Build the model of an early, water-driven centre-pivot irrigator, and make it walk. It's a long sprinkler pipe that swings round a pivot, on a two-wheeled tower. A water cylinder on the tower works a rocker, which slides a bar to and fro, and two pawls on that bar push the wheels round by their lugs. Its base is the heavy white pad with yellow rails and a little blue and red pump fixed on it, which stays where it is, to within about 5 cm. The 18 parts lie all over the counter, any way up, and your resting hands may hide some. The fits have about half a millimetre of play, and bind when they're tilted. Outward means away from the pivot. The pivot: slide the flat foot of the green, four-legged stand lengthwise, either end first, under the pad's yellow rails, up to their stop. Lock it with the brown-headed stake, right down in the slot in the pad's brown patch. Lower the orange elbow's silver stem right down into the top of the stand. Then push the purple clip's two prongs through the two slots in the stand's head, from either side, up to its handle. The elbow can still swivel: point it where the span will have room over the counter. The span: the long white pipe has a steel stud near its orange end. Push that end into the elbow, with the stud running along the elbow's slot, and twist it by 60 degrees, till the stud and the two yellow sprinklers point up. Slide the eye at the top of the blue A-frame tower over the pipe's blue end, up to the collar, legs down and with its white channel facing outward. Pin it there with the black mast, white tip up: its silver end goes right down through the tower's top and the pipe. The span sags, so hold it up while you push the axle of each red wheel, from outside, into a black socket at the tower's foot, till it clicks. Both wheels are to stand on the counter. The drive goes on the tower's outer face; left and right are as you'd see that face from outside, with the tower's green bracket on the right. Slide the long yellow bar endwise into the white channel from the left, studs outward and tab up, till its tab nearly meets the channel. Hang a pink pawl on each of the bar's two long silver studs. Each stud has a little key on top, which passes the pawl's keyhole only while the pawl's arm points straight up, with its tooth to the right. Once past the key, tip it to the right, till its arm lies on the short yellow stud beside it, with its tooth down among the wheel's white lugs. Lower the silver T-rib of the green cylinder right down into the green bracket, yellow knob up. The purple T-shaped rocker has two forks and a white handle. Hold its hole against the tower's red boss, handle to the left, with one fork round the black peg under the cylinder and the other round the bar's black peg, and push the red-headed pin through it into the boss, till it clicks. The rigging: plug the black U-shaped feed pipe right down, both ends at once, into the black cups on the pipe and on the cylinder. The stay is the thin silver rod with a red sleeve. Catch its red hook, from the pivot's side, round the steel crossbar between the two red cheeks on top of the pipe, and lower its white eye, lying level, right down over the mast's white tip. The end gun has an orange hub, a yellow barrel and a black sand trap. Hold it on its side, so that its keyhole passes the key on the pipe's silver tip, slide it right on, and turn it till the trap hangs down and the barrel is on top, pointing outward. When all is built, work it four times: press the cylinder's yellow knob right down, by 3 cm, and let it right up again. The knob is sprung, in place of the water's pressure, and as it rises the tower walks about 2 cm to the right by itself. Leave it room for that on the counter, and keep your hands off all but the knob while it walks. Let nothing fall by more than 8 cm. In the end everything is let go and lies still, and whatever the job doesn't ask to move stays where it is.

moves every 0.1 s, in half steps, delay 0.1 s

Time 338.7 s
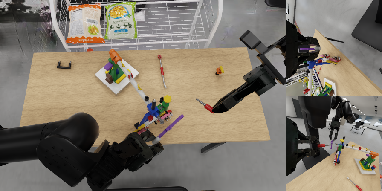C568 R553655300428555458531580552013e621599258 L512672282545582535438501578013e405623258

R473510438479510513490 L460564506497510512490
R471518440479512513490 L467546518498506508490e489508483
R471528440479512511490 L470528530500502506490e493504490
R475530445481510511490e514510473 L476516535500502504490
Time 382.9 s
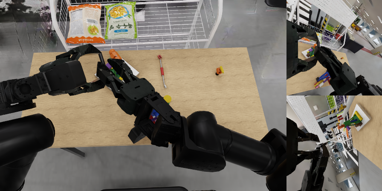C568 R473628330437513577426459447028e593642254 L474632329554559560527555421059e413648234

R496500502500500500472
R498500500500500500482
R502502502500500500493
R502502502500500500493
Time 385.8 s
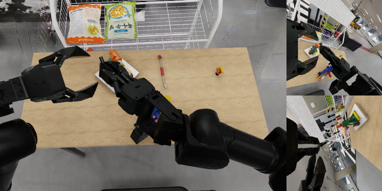C568 R473629329434516573428458444008e594641255 L470627321557560557525553419069e408646232

R526498497496486492493 L457500474494506496500e470490462
R525506489495480490493 L452518461488512493500e465492442
R532502494497480490493 L436524462488510493500
R522500499498490494493 L459516480492506496500
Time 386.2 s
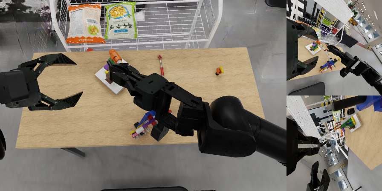C568 R479630326424525560435461435008e605631256 L460625312565560547520546413069e403644224

R522506501496492494493 L463522482495504490500e487500449
R525510491492484492493 L458530468497510486500e490504427
R534506498495482490493 L440542467495506486500
R522502501496490492493 L463526480495502490500
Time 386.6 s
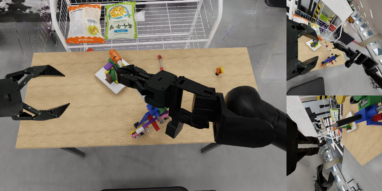C568 R483632324420531551441461429008e611625256 L452630306573556540517542411069e402645213

R522504503496490492493 L463526480497502488500e495496450
R525508491494482492493 L458532470503504484500e498496432
R536506498493484490493 L442546467499500482500
R522502501494490494493 L465530478499500488500
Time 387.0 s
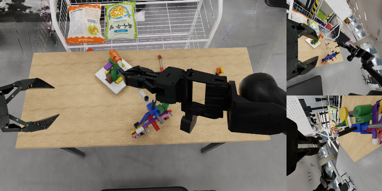C568 R487633322416538540447462424008e614619257 L445636300580548537518540410069e403646202

R522502503496490494493 L465528482503498488500e501492454
R526510493495484490493 L458534470507498484500e503490442
R534508496495482490493 L444548465505494484500
R522506497496490494493 L465530480503496490500
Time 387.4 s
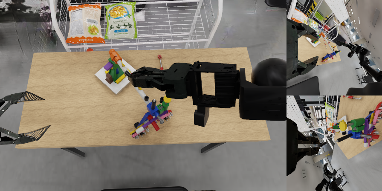C568 R492634320415544528454462420008e615614258 L437643295584538539522541412069e406646192

R524508501494490492493 L465528480506492492500e504490462
R527512489493480490493 L458532470513490491500e511490451
R530508498495482490493 L450546465509488490500
R535516492491478487493 L452542469511486491500
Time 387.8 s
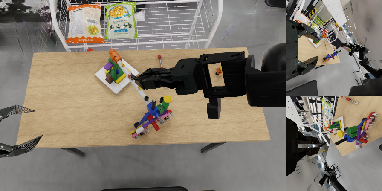C568 R497636318415550516461461416008e615610261 L430649289584529545529545416069e409646184

R541520488489472485493 L452538467513486491500e516498471
R538526492489472485493 L469524480506492494500e493484476
R533530492489472485493 L488514493
R522536495489474485493
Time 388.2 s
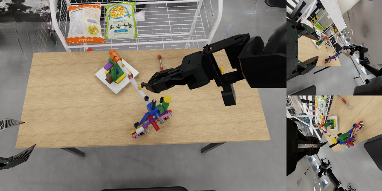C568 R504641315419559494476458412008e612605266 L422655284582522553537549421069e412646179

R512534501489478487493
R506530500491482489493 Le482484491
R504524502496490494493 Le479480489
R502518502498496496493 L500504496
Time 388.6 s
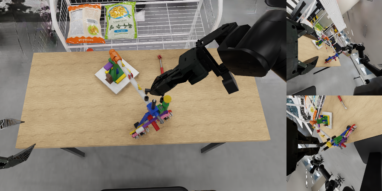C568 R506648314427564478486454412008e606602272 L422655285582522553538549421069e411645179

R502516502
R502514502498498498493
R502514502498496498493
R500514502
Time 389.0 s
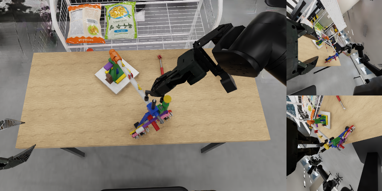C568 R506651314429566475488453412008e604603273 L422655284582522553537549421069e409644178

R500512502498498500493 Le488490497
R502508500 Le488490497
hold
hold
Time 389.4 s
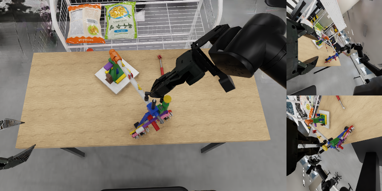C568 R506653314429566474489453413008e604603273 L422655284582522553537549421069e408642177

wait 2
R500502504498504502493
R500506504496506504493
R500506502498504504493
R502506502
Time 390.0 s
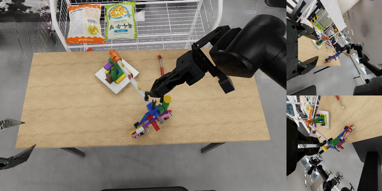C568 R506654314428564474488451413008e604604273 L422655284582522553537549421069e408642177

R500506500
R500508500
R500508500
R502508500
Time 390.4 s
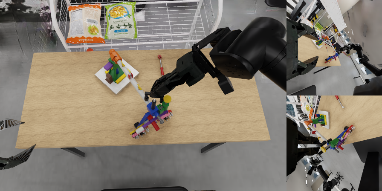C568 R506655315427564475488452413008e604605272 L422655284582522553537549421069e408642177

R502510500
R502510500
R502512500
R502512502
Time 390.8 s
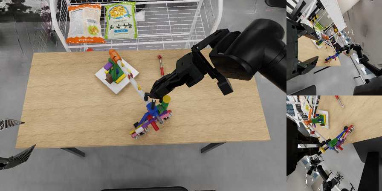C568 R506656314427563474488451414008e604605272 L422655284582522553537549421069e408642177

R502512502
R502508502
R502506502
R502504502
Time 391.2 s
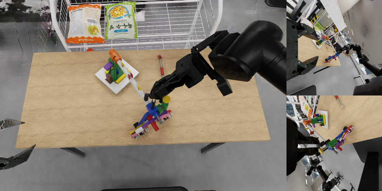C568 R506658314427564474488451414008e604606272 L422655284582522553537549421069e408642177

R502504502
R502504502
R502504502
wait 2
R500502500500500500514
R500502500500500500510
R500500500500500500508
R498496498
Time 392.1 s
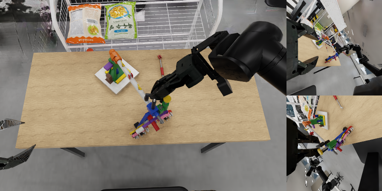C568 R507659315427564475487452413016e604606272 L422655284582522553537549421069e408642177

R498496498
R498496498
R498496496
R508488500
R518480505
R531468512500502498500
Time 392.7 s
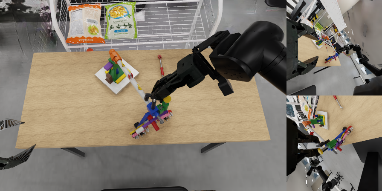C568 R508658315427564474488451414017e605605272 L422655284582522553537549421069e408642177

R539462514500506498500
R545466527502518492500
R546470533505528486500
R532496542507532486511
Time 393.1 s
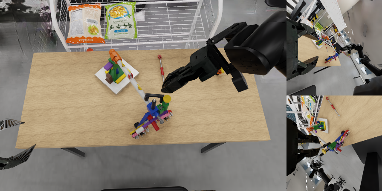C568 R517652320428568482476453415017e608602270 L422655284582522553537549421069e408642177

R519524549507532486511
R507524522500518492508
R503526524500518494500
R504540542503528488500
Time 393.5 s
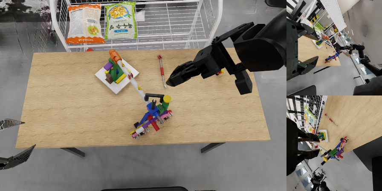C568 R521655327432574497458459419027e609602269 L422655284582522553537549421069e408642177

R503530522500518492500e494502504
R499526522500518494500e496498504
R508540544505528486500
R499530524502516492500
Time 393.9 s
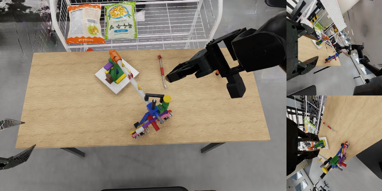C568 R522664336441579513439466429028e607605270 L422655284582522553537549421069e408642177

R497530522500518494500
R500540540503530488500
R497530522500518494500
R497530524502518494500
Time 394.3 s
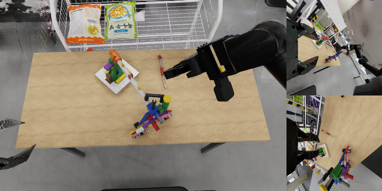C568 R522672342450583523426472439028e603610272 L422655284582522553537549421069e408642177

R502542542505528488500
R493532520500516494500
R499532522500518492500
R502544538505530488500
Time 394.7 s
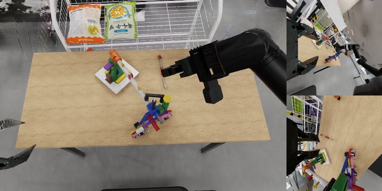C568 R523678348458585531417478449028e600613272 L422655284582522553537549421069e408642177

R493534518500518494500
R497536518500518494500
R500542538505528488500
R493536518500516492500
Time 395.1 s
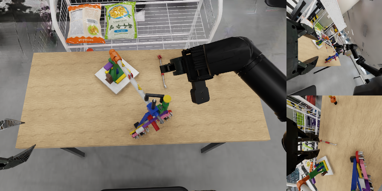C568 R524687357474587541406488467028e594618273 L422655284582522553537549421069e408642177

R495532514500514494500
R501532524502520492500
R491538516500518494500
R497524512500512496500
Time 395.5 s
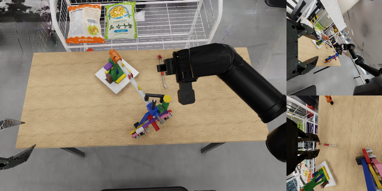C568 R524694361485588545402494479028e587622274 L422655284582522553537549421069e408642177

R500520508500508496500
R497520510500506496500
R494520506500504498500
R498514506
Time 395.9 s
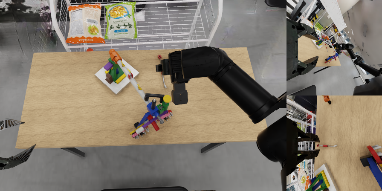C568 R524698363490588547401497486028e583624275 L422655284582522553537549421069e408642177

R498514504500504500500
R496514504
R494514504500504498500
R496510506
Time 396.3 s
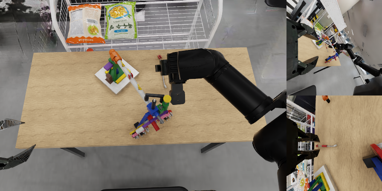C568 R524701365493588547401498488028e581625275 L422655284582522553537549421069e408642177

R494506500
hold
hold
hold
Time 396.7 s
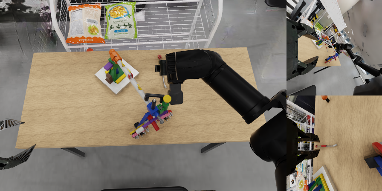C568 R523702365494588548401499489028e579625276 L422655284582522553537549421069e408642177

R495516510
R491534518500500498500
R495534518
R497526518
R503520518
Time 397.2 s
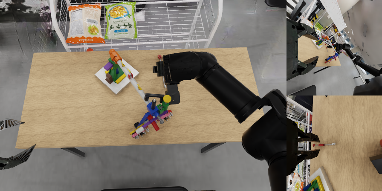C568 R522708368494588547401499489028e574625277 L422655284582522553537549421069e408642177

R499518514
R502508508500500500472
R502500504500500500472
R500500500500500500481
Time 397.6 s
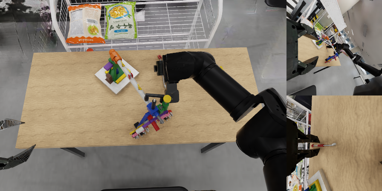C568 R522711370494588548401499489014e571625278 L422655284582522553537549421069e408642177

R500500498500500500491
R500500498500500500491
R498500498500500500491
R498490500
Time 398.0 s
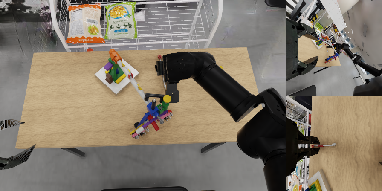C568 R522711370495588548401500489010e571625278 L422655284582522553537549421069e408642177

R498482500
R498468500
R498456504
R496468506
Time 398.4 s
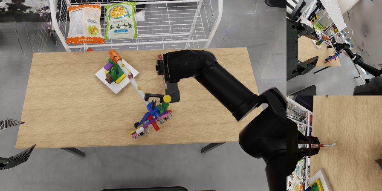C568 R523709369495588547401500490010e572624278 L422655284582522553537549421069e408642177

R496484504
R498496500
R498496500
R498496500
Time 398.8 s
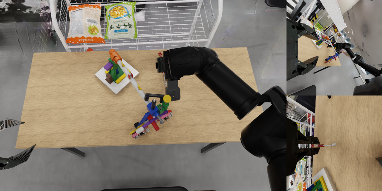C568 R522705370495588548401500490010e573623278 L422655284582522553537549421069e408642177

R498496500
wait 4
R498470500493500510491
R498440500487500519491
R498424502485502525491
R491432487480504527491
R485440477478504529491
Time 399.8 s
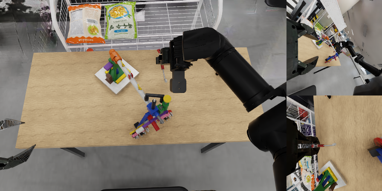C568 R520694368481591538402484490010e576618280 L422655284582522553537549421069e408642177

R483440473478502529491
R484444469478502529491
R480446469480504529491
R480448467478504529491
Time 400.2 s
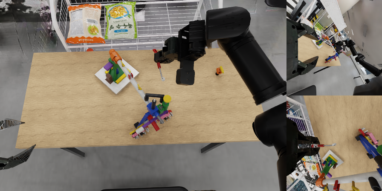C568 R515681361461589523408461496010e578614281 L422655284582522553537549421069e408642177

R478452463478502529491
R480452465478502529491
R478452463478504529491
R478456463476504527491
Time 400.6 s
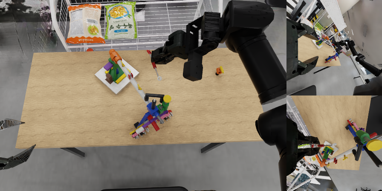C568 R510669353442581510419441505010e580614281 L422655284582522553537549421069e408642177

R476456461478502529491
R474456461478502529491
R476458461476502529491
R472456460478502529491
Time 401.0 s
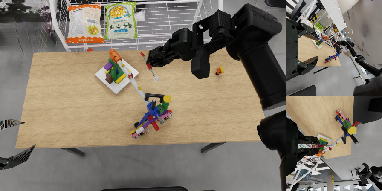C568 R504658344425567499434427517010e583618278 L422655284582522553537549421069e408642177

R474458459478502527491
R472458454478502529491
R470458454478502529491
R474486459478502529491
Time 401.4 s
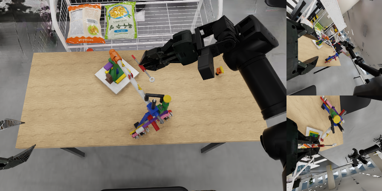C568 R499648337414550492450419529010e586623275 L422655284582522553537549421069e408642177

R476510465481500525491
R485520475485500515491
R492520492492500508491
R498524498496500506491
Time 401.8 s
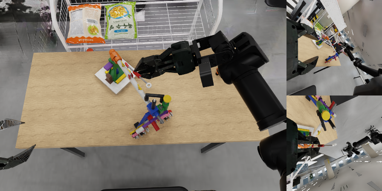C568 R495647330406533487465416541010e586629270 L422655284582522553537549421069e408642177

R498526500
R500524500496502502491
R498520498
R498520498496500502491
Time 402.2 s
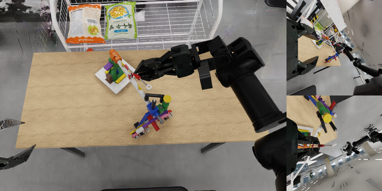C568 R495651330406530487467415542010e583630271 L422655284582522553537549421069e408642177

R498518498
R500516500498500502491
R498510500
R498504502
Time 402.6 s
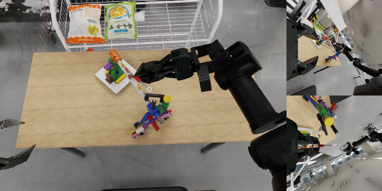C568 R495654330405528486469416543010e581631271 L422655284582522553537549421069e408642177

hold
hold
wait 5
R498502498498502502491
R498504498498504504491
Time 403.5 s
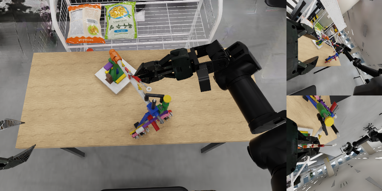C568 R494654330405528486469416544010e581631271 L422655284582522553537549421069e408642177

R504508496
R506506494
R506504492
R506504492
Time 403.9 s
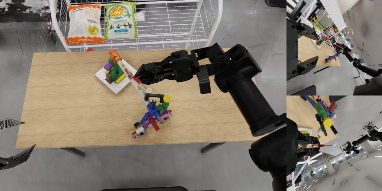C568 R494654329404526487471415545010e582632270 L422655284582522553537549421069e408642177

R508504492
R508504492
R507506490502502500491
R507506490
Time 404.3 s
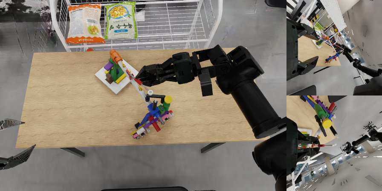C568 R496654328404526487471415545010e584633268 L422655284582522553537549421069e408642177

R509506488
R507506490
R507506490
R500500500
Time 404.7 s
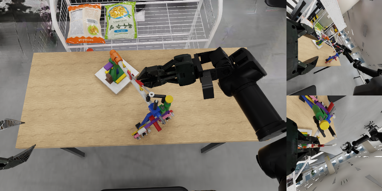C568 R497654327404526489472415544010e587634266 L422655284582522553537549421069e408642177

R500500500
hold
hold
hold
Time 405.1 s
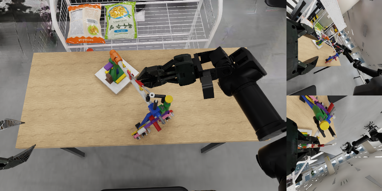C568 R497654326404526488471415544010e587634266 L422655284582522553537549421069e408642177

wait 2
R500500504496500500491
R497500510494500498491
R495500514494500496491
R493498516494500496491
R495498512
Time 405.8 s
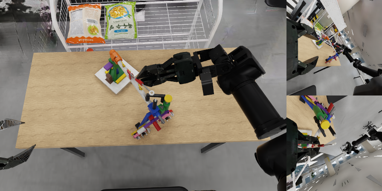C568 R496654328405527487470417547010e586633268 L422655284582522553537549421069e408642177

R498498506
hold
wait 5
R498500504
R496500506
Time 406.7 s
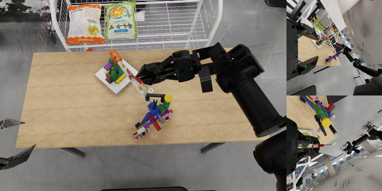C568 R496654329405528487469418548010e585632269 L422655284582522553537549421069e408642177

R496502506
R496504506
R500504500
R504504492
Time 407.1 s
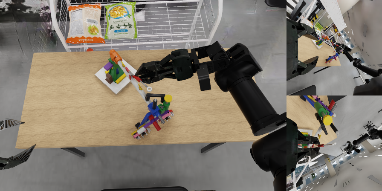C568 R495654330405528487469418548010e583632270 L422655284582522553537549421069e408642177

R507504490
R507506490
R507504490
R507504490
